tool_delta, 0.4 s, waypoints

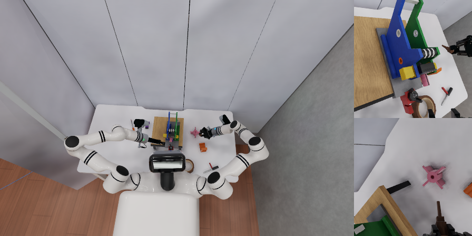R 180 1265 566, -53 82 23, 58 55 -60, 16. L -96 1162 459, 63 77 12, 76 -57 -33, 29. Camera 1465, 0 88 48, 100 0 0

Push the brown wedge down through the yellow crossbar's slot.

R425430473503475552484 L500500500500500500501
